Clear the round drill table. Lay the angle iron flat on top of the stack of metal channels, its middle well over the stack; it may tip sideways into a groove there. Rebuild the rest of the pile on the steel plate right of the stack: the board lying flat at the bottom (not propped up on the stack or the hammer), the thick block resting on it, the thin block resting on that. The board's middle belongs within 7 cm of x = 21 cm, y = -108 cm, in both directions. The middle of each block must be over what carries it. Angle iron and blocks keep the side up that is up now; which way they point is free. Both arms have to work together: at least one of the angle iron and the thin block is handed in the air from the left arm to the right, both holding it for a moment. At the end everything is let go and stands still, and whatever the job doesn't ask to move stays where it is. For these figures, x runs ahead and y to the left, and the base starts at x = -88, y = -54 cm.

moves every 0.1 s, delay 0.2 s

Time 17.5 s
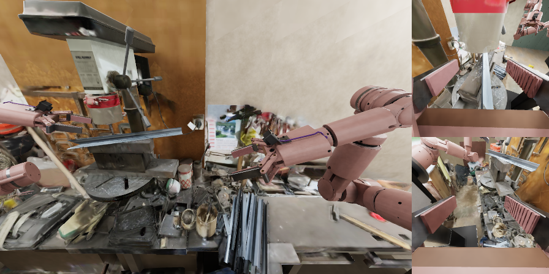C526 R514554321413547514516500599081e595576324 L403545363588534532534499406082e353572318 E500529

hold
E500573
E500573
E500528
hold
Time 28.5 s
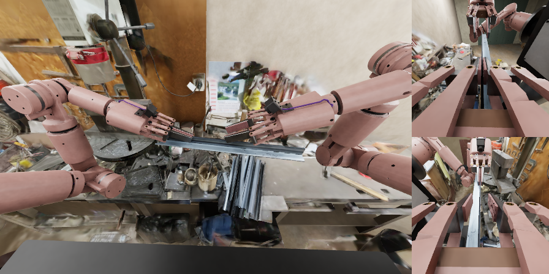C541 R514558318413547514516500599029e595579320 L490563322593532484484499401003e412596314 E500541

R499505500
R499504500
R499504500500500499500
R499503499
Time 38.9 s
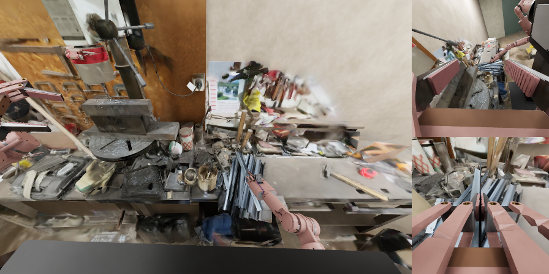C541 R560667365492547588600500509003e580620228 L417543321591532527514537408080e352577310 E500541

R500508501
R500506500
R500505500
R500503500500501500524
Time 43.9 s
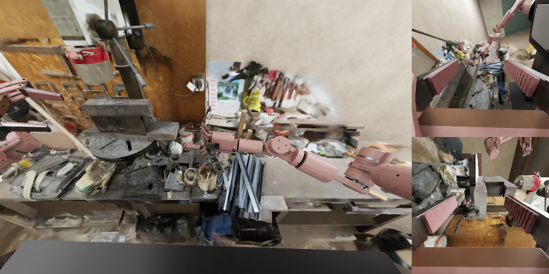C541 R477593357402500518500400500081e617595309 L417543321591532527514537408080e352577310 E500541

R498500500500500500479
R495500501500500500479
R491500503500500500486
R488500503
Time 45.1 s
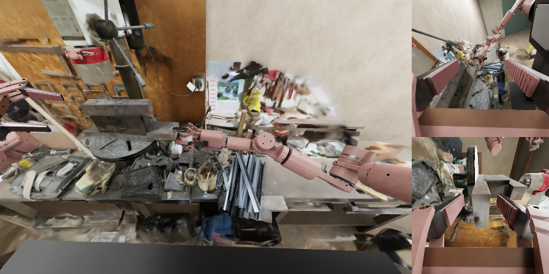C541 R466594360402500518500400500059e603595310 L417543321591532527514537408080e352577310 E500541

R490499502
R491499501
R489499502
R492499501
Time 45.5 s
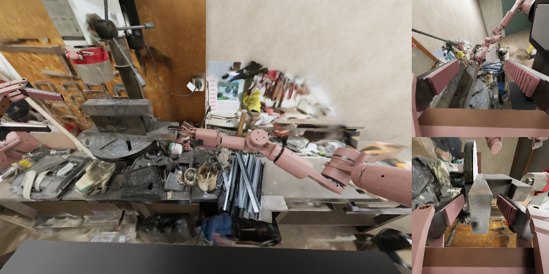C541 R461594362402499518500400499059e597595310 L417543321591532527514537408080e352577310 E500541

R493499500500500500491
R491499501500500500491
R492499501500500500494
R493499501
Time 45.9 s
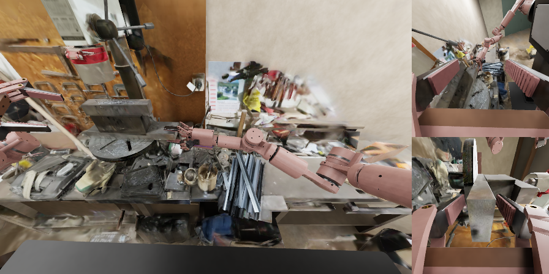C541 R458594362402499517501400499054e594595310 L417543321591532527514537408080e352577310 E500541

R492500501
R492500501
R495499500
R495499500
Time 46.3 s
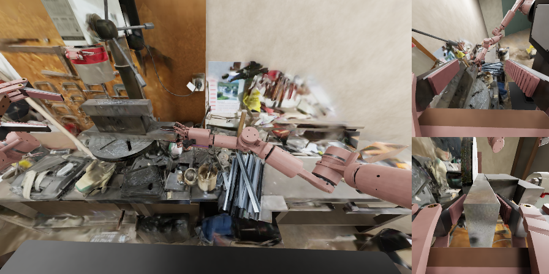C541 R454594363402500518500400499051e590594309 L417543321591532527514537408080e352577310 E500541

R495500501
R495499500
R496499500
R496500500
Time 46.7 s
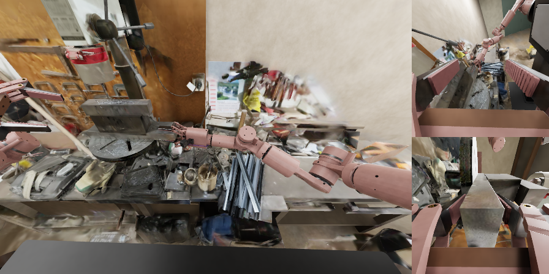C541 R452594363402500518500400499051e587593309 L417543321591532527514537408080e352577310 E500541

R496500500
R497499500
R498499500500500500460
R499500500500500500460
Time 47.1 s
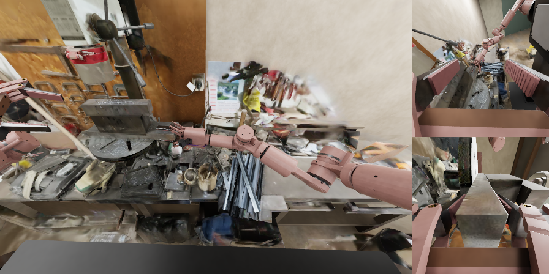C541 R451594364402500518500400499051e585593309 L417543321591532527514537408080e352577310 E500541

R500500500500500500462
R500499500500500500469
R500500500500500500469
R500500500500500500469
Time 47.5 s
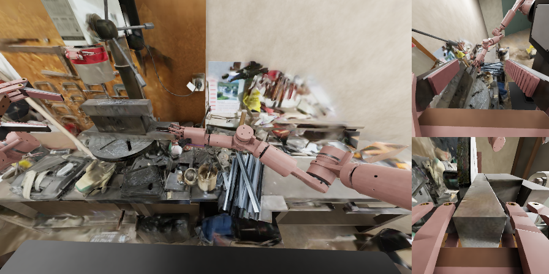C541 R451593364402500518500400500032e585593309 L417543321591532527514537408080e352577310 E500541

R500498500
R500496500
R500494500500500501490
R500494500
R500495500500500501490
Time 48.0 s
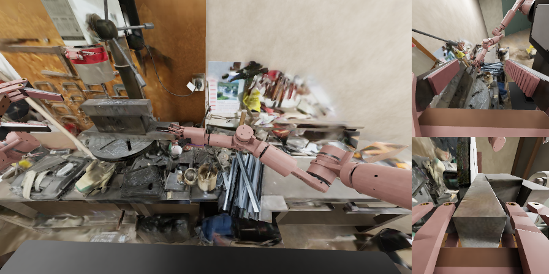C541 R450593364402500518500400500032e585592309 L417543321591532527514537408080e352577310 E500541

R500494500
R500495500
R500497500
R500498500
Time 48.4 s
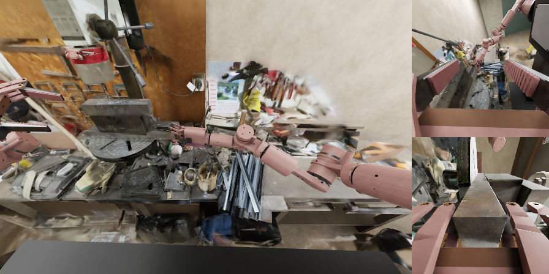C541 R451593364402500518500400499032e585592309 L417543321591532527514537408080e352577310 E500541

R500497500
R500498501
R500498501
R499498500
hold
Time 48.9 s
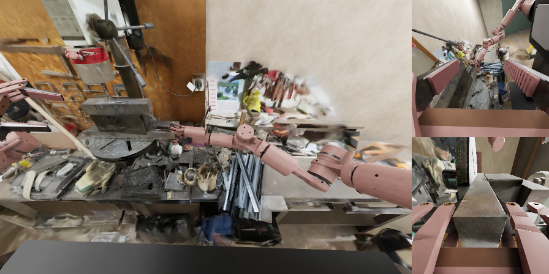C541 R451592364402500518500400499032e586592309 L417543321591532527514537408080e352577310 E500541

hold
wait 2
R501500499
R502500498
R503500497
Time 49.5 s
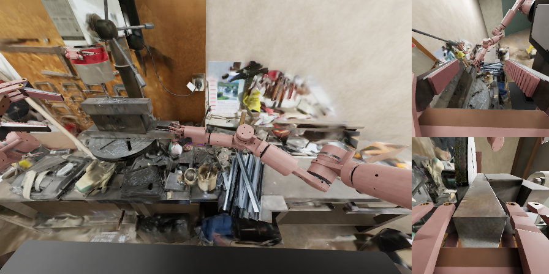C541 R451592364402499518501400499032e586592310 L417543321591532527514537408080e352577310 E500541

R504500496
R506500494500499501490
R507501492
R508501491
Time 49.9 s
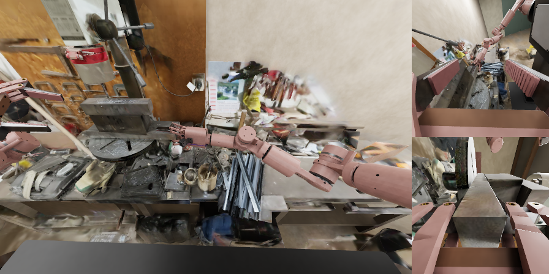C541 R453592361401499517501400499032e589593310 L417543321591532527514537408080e352577310 E500541

R509501491
R510501490
R510501491
R510501491
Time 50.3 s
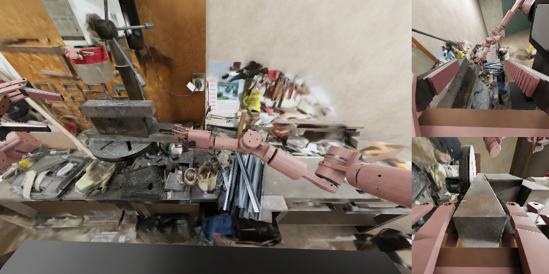C541 R456592358401498517502400500032e594594310 L417543321591532527514537408080e352577310 E500541

R511501492
R511501493
R512500494
R513500496501501500490
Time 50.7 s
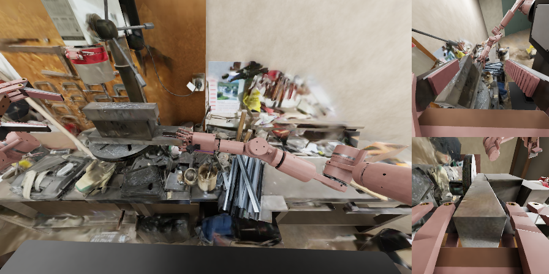C541 R460592353401498517502400500032e602594311 L417543321591532527514537408080e352577310 E500541

R514500498
R514500498500501499490
R514500498e517487507
R514500498501501500490
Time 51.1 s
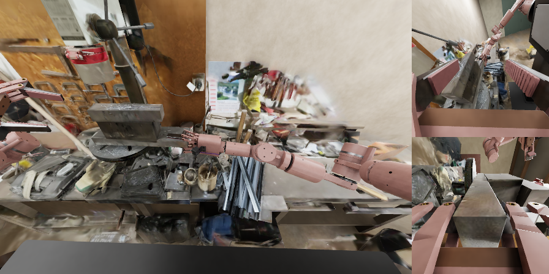C541 R466592351402499518501400500032e609592312 L417543321591532527514537408080e352577310 E500541

R514499498
R513499498
R514500498501502500490
R509500499
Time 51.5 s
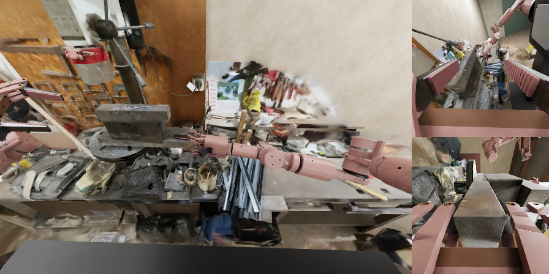C541 R472592350402498519502400500032e615590312 L417543321591532527514537408080e352577310 E500541

R509500499e504528482
R513499498e506531479
R515502499499502500490
R514499499
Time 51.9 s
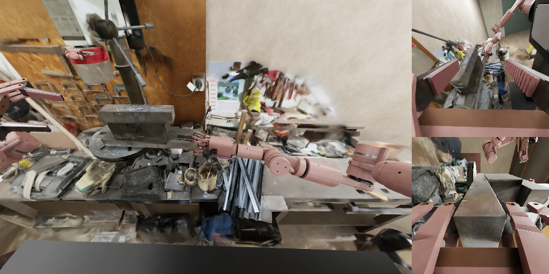C541 R477592349402499520501400499032e619594309 L417543321591532527514537408080e352577310 E500541

R514499499e513502495
R514499499501502500490
R514500499
R514500499e514497498
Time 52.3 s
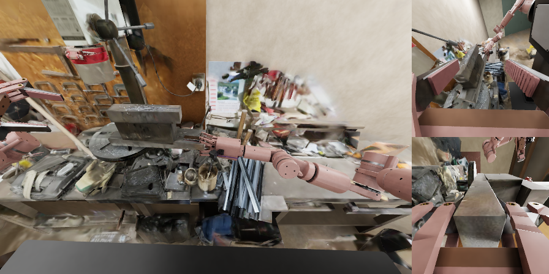C541 R482591348402499522501400500032e624597305 L417543321591532527514537408080e352577310 E500541

R509499499e510496500
R509499499
R513499499500501500490
R515499499
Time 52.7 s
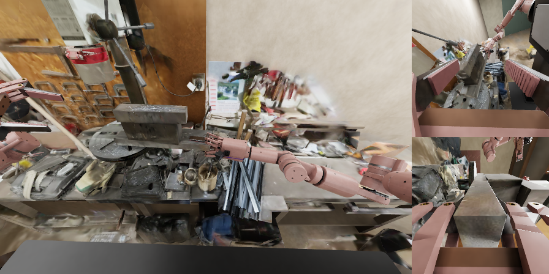C541 R487591347403498522502400499032e629598302 L417543321591532527514537408080e352577310 E500541

R514500498500501500490
R514499498
R514499499500502500490
R514499499e511502492
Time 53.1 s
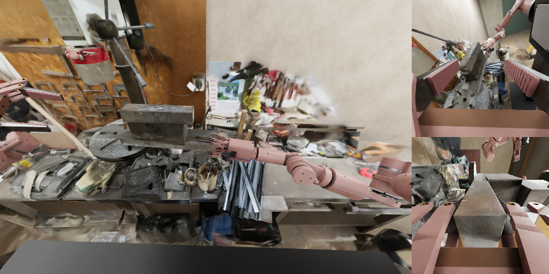C541 R493590346403499523501400500032e634598300 L417543321591532527514537408080e352577310 E500541

R514500498e514496496
R509500499
R509501500500501500490
R513501499
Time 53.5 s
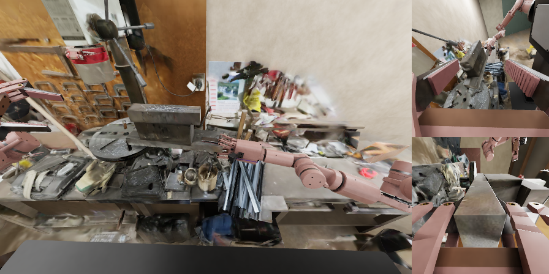C541 R498590345403499525501400500032e638598297 L417543321591532527514537408080e352577310 E500541

R514501498500502500490
R514501499e511502490
R514501498e513497493
R514501499501502500490
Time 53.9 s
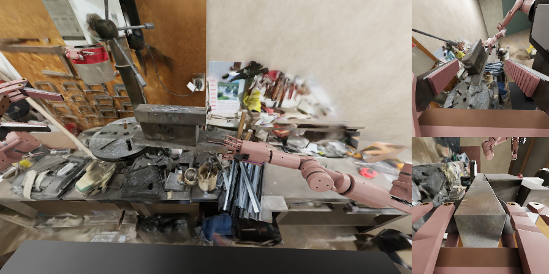C541 R504590344404499527501400500033e643598294 L417543321591532527514537408080e352577310 E500541

R514501499
R514501498500502500490e514491496
R509502499
R508503499
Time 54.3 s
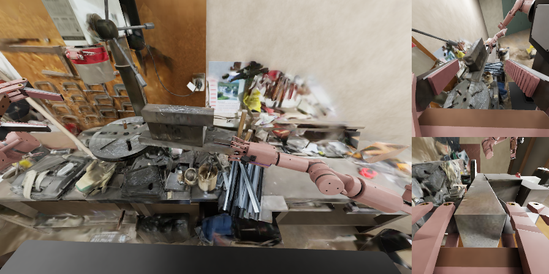C541 R509591343404498529502400500033e647597291 L417543321591532527514537408080e352577310 E500541

R512504499500502500490
R514505499e508507484
R513505499500502500490
R513504499499503501490
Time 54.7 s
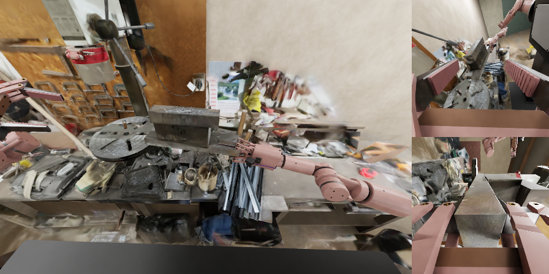C541 R514593343405499531501400499033e652596287 L417543321591532527514537408080e352577310 E500541

R513506499500503500490
R513506499500503500490e511495491
R513505499e511494492
R508504498
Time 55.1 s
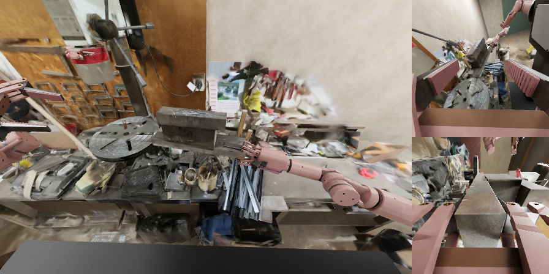C541 R520594342407498536502400501033e655597281 L417543321591532527514537408080e352577310 E500541

R509504499499502500490
R511506499500504500490
R512509499499503500490
R512509499500503500490e508496491
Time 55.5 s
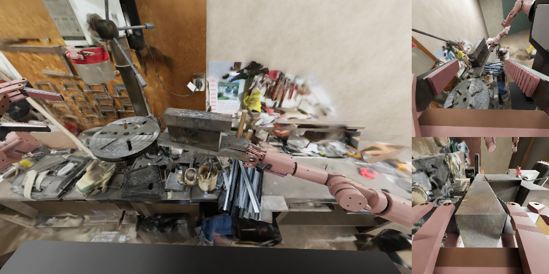C541 R524596341408499538501400500033e658596277 L417543321591532527514537408080e352577310 E500541

R512508499501503500490
R511508499500503500490
R512508499500503500490
R512508499500503500490
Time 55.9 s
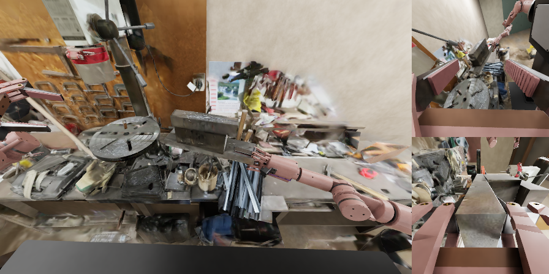C541 R529599341409498542502400500033e660597272 L417543321591532527514537408080e352577310 E500541

R507506499
R508506499500502500490
R511507499500503500490
R511508499500503500490
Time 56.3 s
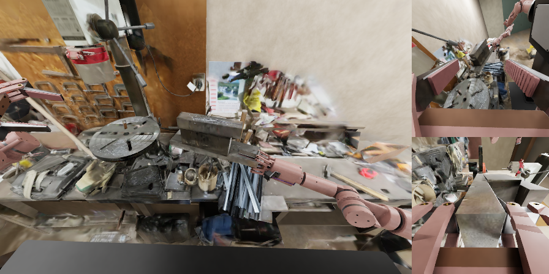C541 R533602340411498545502400500033e662597267 L417543321591532527514537408080e352577310 E500541

R511508499500503500490
R512508499500503499490
R512508499500503499490
R512508499500503500490
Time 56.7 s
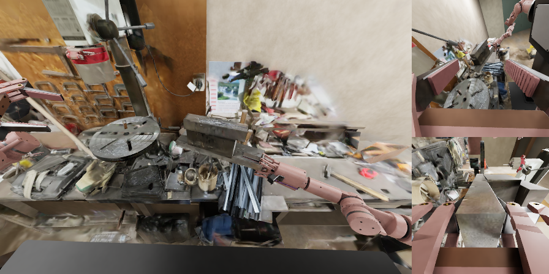C541 R538606340413499550501400500033e664596262 L417543321591532527514537408080e352577310 E500541

R512508498500503500490
R508506499e501502490
R508506499500502500490
R510507499501503500490
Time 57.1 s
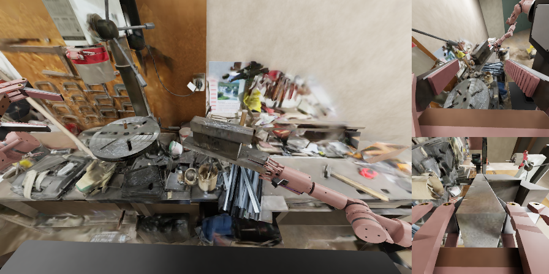C541 R543609339415499553502400501033e665595258 L417543321591532527514537408080e352577310 E500541

R511508499500503500490
R511508499500503500490
R512508499500503500490
R512508499500503500490
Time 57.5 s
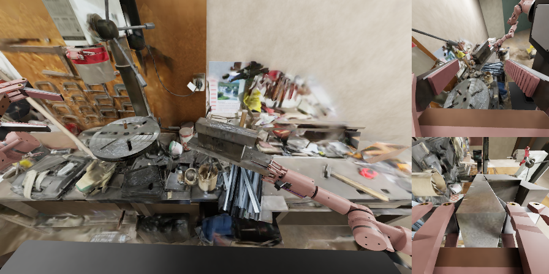C541 R547612339418499557502400500033e666596253 L417543321591532527514537408080e352577310 E500541

R511508498500503500490
R511508498500503500490
R508505499
R508505499501502500490
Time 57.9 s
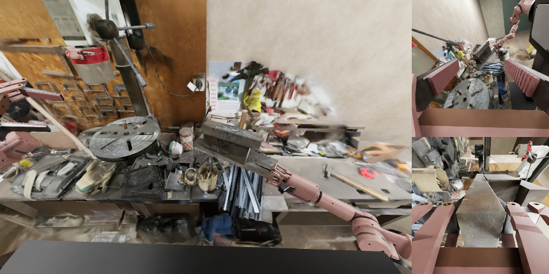C541 R552615338420499560502400500033e666595249 L417543321591532527514537408080e352577310 E500541

R510507499500503500490
R511508498500503499490
R512507499500503500490
R512508499500503500490
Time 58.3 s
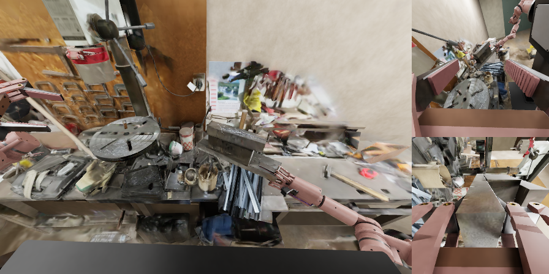C541 R556618338423499563501400500033e667594246 L417543321591532527514537408080e352577310 E500541

R511508498500503500490
R512508498500503500490
R511508499500503500490e503495498
R507505499
